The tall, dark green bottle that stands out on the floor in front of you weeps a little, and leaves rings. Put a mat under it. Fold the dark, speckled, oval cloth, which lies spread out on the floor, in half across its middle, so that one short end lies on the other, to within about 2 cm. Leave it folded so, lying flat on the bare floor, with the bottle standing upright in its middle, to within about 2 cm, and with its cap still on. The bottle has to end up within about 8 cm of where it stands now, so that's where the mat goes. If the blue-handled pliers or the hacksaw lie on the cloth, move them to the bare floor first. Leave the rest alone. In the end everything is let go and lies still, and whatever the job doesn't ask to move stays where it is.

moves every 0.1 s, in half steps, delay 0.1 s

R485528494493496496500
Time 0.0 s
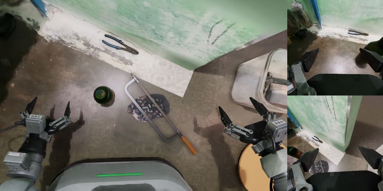C583 R582627250477558579597503526102e591570101 L446663250509557582599503487102e426588105

R469556487484492491500
R448582478476488489500
R438596476473484486500e575498549
R431602473470482487500e585506567
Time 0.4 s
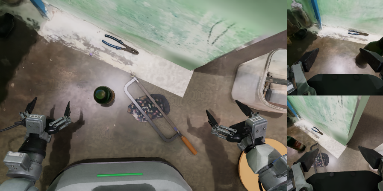C583 R576640246478569569595499531102e598571106 L446663250509557582599503487102e426588105

R433606472469482487500
R435606472471484485500
R435604474471484485500e634488669
R434608470469480485500e636480717
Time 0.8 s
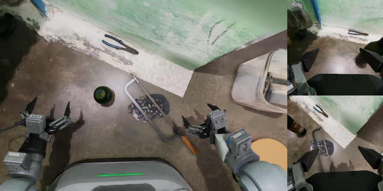C583 R563662241480584550591498541102e615574125 L446663250509557582599503487102e426588105

R445610469470478481500
R443612468470480483500
R442616470468480480500e501542717
R448616472469480478500e475538726
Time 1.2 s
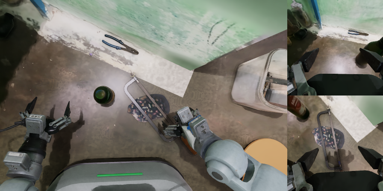C583 R550682235483594529586500552102e630575164 L446663250509557582599503487102e426588105

R452618473468478476500e449540721
R470598483475480478500e445530678
R486572498485484481500e451518625
R502534507495494490500
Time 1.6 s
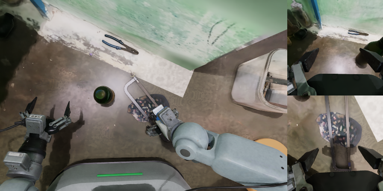C583 R540702229492599509579501561102e624583196 L446663250509557582599503487102e426588105

R505510504
R504502499
hold
hold
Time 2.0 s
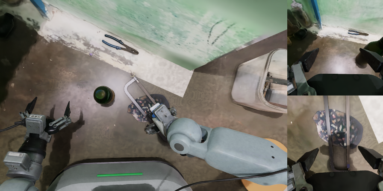C583 R540703230494599508579500562102e621583201 L446663250509557582599503487102e426588105

R518518482
R535538467497498497500
R548552450493498494500e505488506 Le473496507
R548554452495498496500e503488511 Le467494507
R536550471
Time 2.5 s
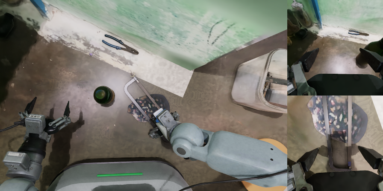C583 R547711222494600506578501563102e622583201 L445663250509557582599503487102e424588105

R523548486
R506544495
R504542493e480512525 Le473496507
R501526496e483504530 Le471494508
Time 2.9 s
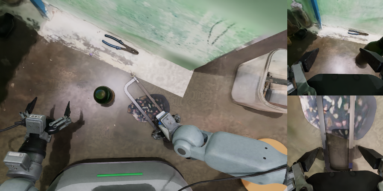C583 R549719220495600505578500563102e620584203 L445663250509557582599503487102e423588106

R503512503
R501506502501500498460 L514512494502512499500
R498504499500500500460 L529524486503522497500
R498502499500498500460e494494521 L534542477503528497500
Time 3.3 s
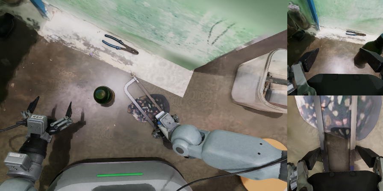C583 R550722221496600506578499563086e618584207 L449664249516555582598502479102e416587108

R499504498500500500460e492492527 L541544475503532497500
R499476498500500500460 L539548474503534497500
R499450496500498500460 L538544478505534497500
R496438499 L536546477505532497500
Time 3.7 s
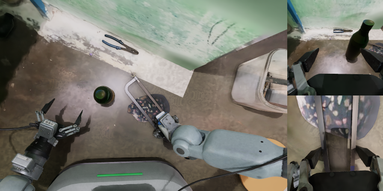C583 R551719220497600505578499563086e619582209 L458671245536551578591500458102e409586112

R491442503 L538546478505532497500
R491466503 L536546477505532497500
R492486506e497484524 L533544479505532497500
R495496503e491486529 L523536484502524499500
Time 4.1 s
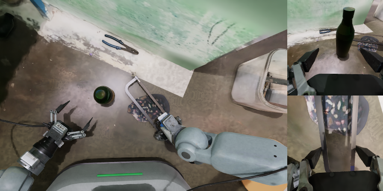C583 R550711220496600505578500563086e622577208 L467679240556546569578500437102e403590119

R496496505 L513526491502516501500
R498498501 L505512497502508501500
R496498501 L496506501
L494502500
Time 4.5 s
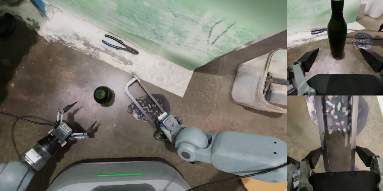C583 R550710220496600506578500563086e621575211 L471683238563545564571500430102e401592124

L494502500
L496502501
L496500501
L495500503
hold
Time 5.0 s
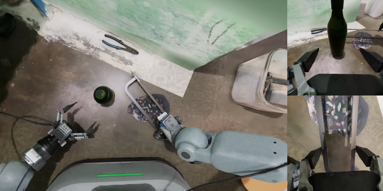C583 R550710220496600506577500563086e622575211 L470683238563545563571500429102e400592124

hold
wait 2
R527500487499508502490
R554500474499514502490
R584502456499518498490
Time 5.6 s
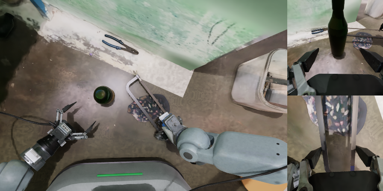C583 R553710220495600507580500560086e623573209 L470683238563545564571500430102e400592124

R586500448498520499490
R588500449498520499490 L518506518
R591500452498520499490 L537512536
R588500455498524501490 L548512548
